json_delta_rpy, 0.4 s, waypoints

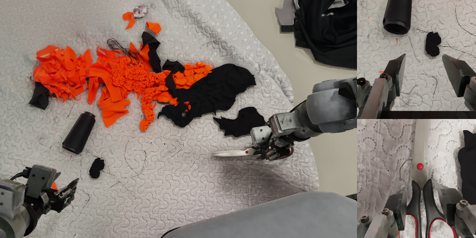R 255 -209 37, 0 28 -96, 100 1 0, 39. L 283 276 116, 47 -27 -84, -50 -87 0, 47. Camera 109 44 897, 31 -7 -95, -23 -97 0

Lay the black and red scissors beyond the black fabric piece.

{"right": {"position": {"x": -4.6, "y": -2.2, "z": -7.1}, "rotation": {"roll": 0.2, "pitch": 0.1, "yaw": -0.1}, "grip": 0.00}, "left": {"position": {"x": 0.1, "y": 0.0, "z": 0.1}, "grip": 0.54}}
